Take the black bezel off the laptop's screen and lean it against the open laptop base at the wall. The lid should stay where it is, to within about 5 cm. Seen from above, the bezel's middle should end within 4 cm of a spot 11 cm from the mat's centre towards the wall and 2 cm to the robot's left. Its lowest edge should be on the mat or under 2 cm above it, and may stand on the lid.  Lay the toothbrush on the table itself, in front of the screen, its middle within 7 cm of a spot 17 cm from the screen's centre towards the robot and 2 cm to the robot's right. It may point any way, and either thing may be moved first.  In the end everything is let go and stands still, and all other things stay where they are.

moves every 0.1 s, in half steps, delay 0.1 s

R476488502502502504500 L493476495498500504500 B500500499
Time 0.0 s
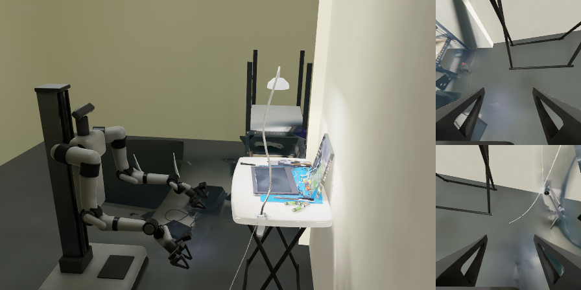C520 R468781626572567483493482402089e351727644 L483777764575565507490522403089e365726764

R446484503505504508500 L487454489499498508500
R432484501505504510500 L487438485497498506492
R421496494503506514500 L483446488497500508492
R423492495503506514500e447516513 L481446490497500508491
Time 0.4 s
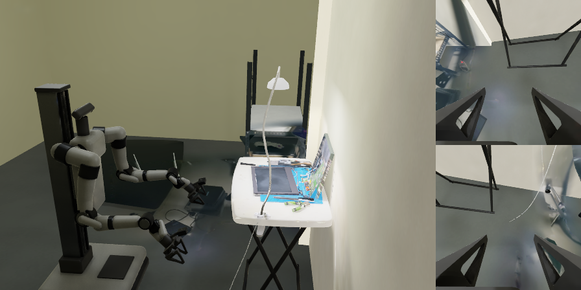C520 R458775628569571485492486401089e344729644 L480766760571570505489518402081e365726764

R430484499503506512500e452516519 L483446490497498508496e503502490
R430486501503506512500 L485442489499498508493e509500485
R430490507505504512500 L487442487497498508495
R430488503505504512500 L488440483497498508493
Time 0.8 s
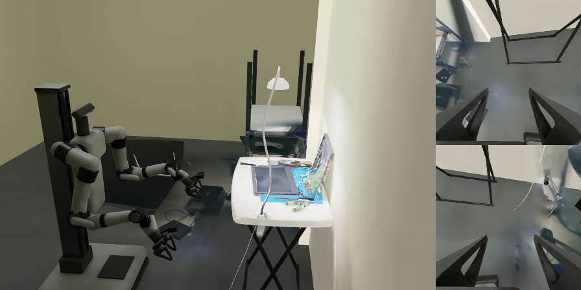C520 R446770628564575484490488401089e335732646 L476756758566575505489517402072e366725763

R428486501505504512500 L489438485497498508500
R430486503505504512500 L489436485495500507493
R430486505505504512500 L489438487495500507495
R432488505505504512500 L489442487497498506493
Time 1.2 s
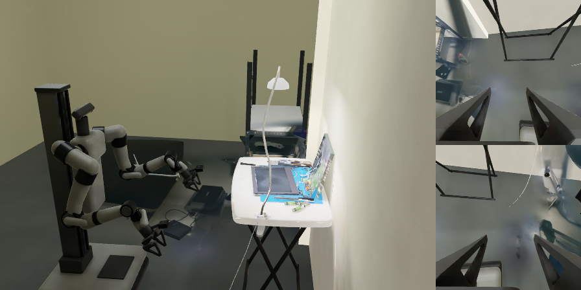C520 R434764629559579485488490401089e328732647 L472744755560580504488514402063e370723763

R436488504505504510500 L490444485497498506500
R442490504505504510500 L491448489499498506495
R446490503505504510500 L492458501498500502500
R464494501503502508500 L490474505501496508500
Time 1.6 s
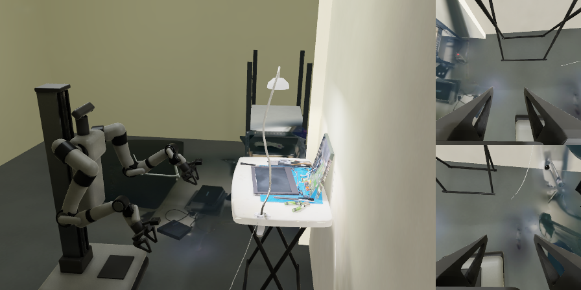C520 R423762630555582486486492401089e322730649 L471734751559581500487510401056e374718764

R470488503503502506500 L488474501501496510500
R464486501503502508500 L488472499501496510500
R458486502503502508500 L487466493499498510495
R460484502503502508500 L487468493499498510495
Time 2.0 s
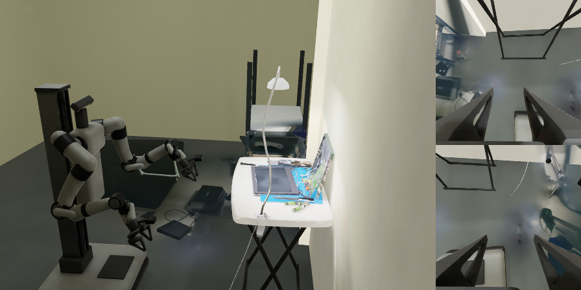C520 R417759631553584487485494401089e315719652 L469728751556583500488509401052e373709763

R460484500503502508500 L485470493499496510495
R460484500503502506500 L485470491499496510500
R460486498503504508500 L485470491499498510500
R458488500503504508500 L487468495501498510500
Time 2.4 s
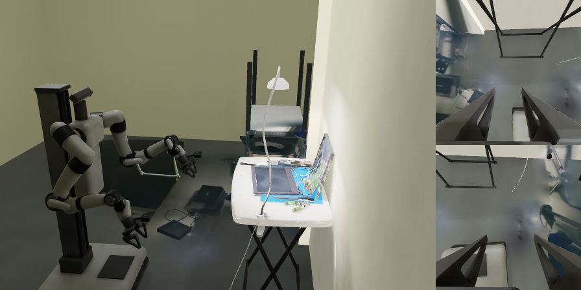C520 R411756632550586488484496401089e310708653 L468722749553585499488507401049e372700761

R462484498503502506500 L487468495501498510500
R460484500503502508500 L487468493499496510500
R458484498501504508500 L485468493499496510493
R460482500501502506500 L485468493501498510493
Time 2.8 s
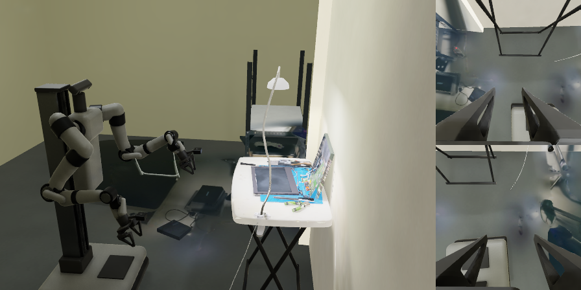C520 R406754632548587489483497401089e306699655 L466717748550586499488505401045e371692760

R458484500501502508500 L485468493501498510495
R458484498501504508500 L485468493499498510500
R460482498501504508500 L485470495499496510500
R460482498503502508500e480430500 L485470493499496510500
